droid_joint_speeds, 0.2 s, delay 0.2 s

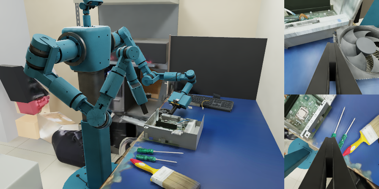R joints 151 -86 55 103 -137 126 25, 432 -223 229, 30 15 -94, 54 -84 3, 0. L joints -123 -91 96 -63 -57 107 92, 474 210 40, -31 -75 -58, -93 35 4, 0. Camera 753 -1146 671, -32 88 -34, 94 34 0

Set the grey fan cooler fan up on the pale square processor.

[0.00, 0.00, 0.00, 0.00, 0.00, 0.00, 0.00, 1.00, 0.02, 0.00, 0.00, -0.03, 0.00, 0.01, 0.00, 1.00]
